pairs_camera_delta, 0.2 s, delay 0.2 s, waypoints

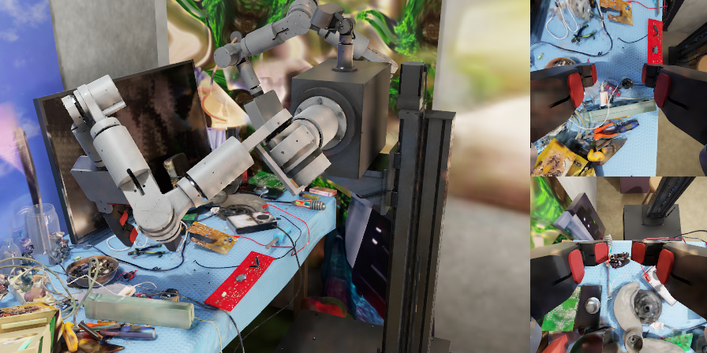R 104 -16 2139, 44 89 11, -40 30 -86, 21. L -288 162 1590, 23 66 71, 92 9 -38, 106. Camera 866, 0 -94 -34

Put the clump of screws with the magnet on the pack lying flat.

R: position x=+20 y=-7 z=+34 rotation rx=+0.5 ry=-4.0 rz=-1.5 grip=-9 | L: position x=+1 y=-2 z=+2 rotation rx=+0.4 ry=+0.3 rz=+0.0
